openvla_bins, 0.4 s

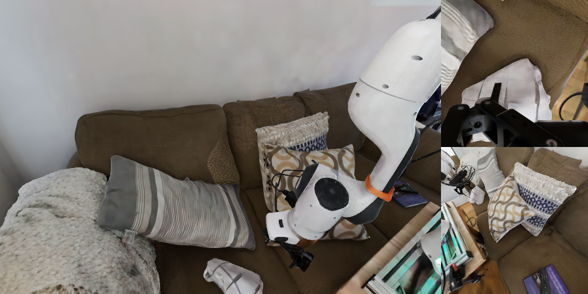R 183 335 672, -13 71 69, 69 56 -45, 88. Camera 871, 5 -82 -57

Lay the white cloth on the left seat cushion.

done
